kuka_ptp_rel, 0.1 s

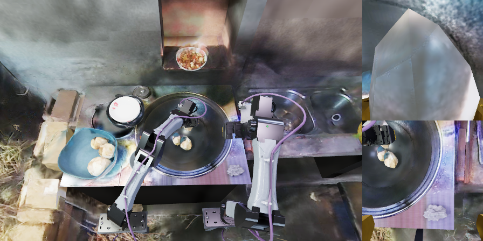R joints -12 77 97 -83 -6 -10, 275 -269 470, 45 1 -89, 0 -100 -2, 93. L joints -32 152 126 -37 0 -34, 513 -95 141, 38 -23 -89, -2 -97 24, 70. Camera -86 -16 1157, 52 -3 -85, -5 -100 1

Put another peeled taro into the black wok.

R: GRIP(93.0)
L: PTP_REL {A1 0.05, A2 2.39, A3 1.39, A4 0.99, A5 0.26, A6 0.09}
L: GRIP(28.8)
